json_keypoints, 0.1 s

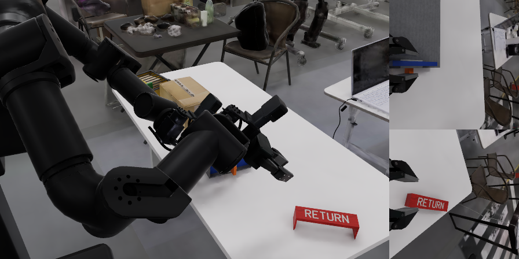R 520 -339 181, 69 -30 -65, -40 -92 0, 45. L 482 -110 93, 77 -5 -64, -6 -100 0, 31. Camera 39 -869 761, 34 75 -56, 91 -42 0
{"right": {"points": [436.8, -302.7, 259.9, 533.0, -309.0, 181.5, 507.3, -368.5, 181.5]}, "left": {"points": [389.4, -104.1, 169.8, 479.9, -135.3, 93.0, 483.2, -84.3, 93.2]}}

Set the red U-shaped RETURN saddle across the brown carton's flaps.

{"right": {"points": [452.9, -308.9, 229.1, 549.8, -314.0, 148.2, 514.1, -384.1, 148.2]}, "left": {"points": [370.1, -100.2, 186.5, 460.2, -132.4, 109.5, 463.8, -80.5, 109.6]}}
